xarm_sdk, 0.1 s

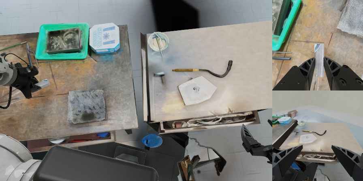R 257 -409 203, 75 32 -58, 39 -92 0, 89. L 254 425 68, 11 -14 -98, -78 -63 0, 25. Camera 109 -31 874, 26 6 -96, 23 -97 0
right.set_servo_cartesian([256.8, -408.8, 203.5, -179.8, -54.8, 22.7])
right.set_gripper_position(844)
left.set_servo_cartesian([253.6, 424.8, 67.8, 179.9, -10.3, -51.0])
left.set_gripper_position(237)

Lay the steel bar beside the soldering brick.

left.set_servo_cartesian([259.8, 367.0, 76.4, 179.8, -10.3, -67.4])
left.set_gripper_position(0)
